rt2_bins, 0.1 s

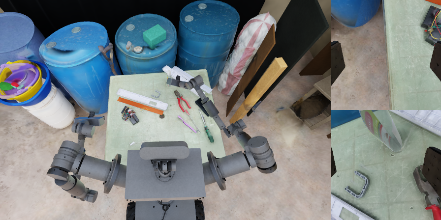R 671 -81 154, 62 27 -74, -4 -93 -38, 78. L 368 432 197, 56 -2 -83, -2 -100 1, 78. Camera -173 1 1326, 46 -1 -89, -3 -100 0

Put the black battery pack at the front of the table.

0 123 125 122 145 148 118 0 128 128 128 128 128 128 0
